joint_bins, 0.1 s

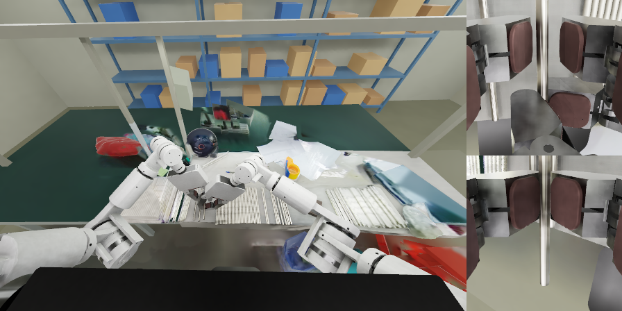R joints 137 -111 37 54 49 -70 -131, 453 178 62, -3 57 -82, 3 -82 -58, 15. L joints -114 -92 127 -94 -25 103 -49, 504 168 54, 1 -26 -96, 5 -96 26, 30. Torso joints 362. Base. Camera 63 -2 886, 69 2 -73, 2 -100 -1

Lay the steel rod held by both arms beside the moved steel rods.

128 128 128 128 128 128 128 37 128 128 128 128 128 128 128 63 128 128 128 128
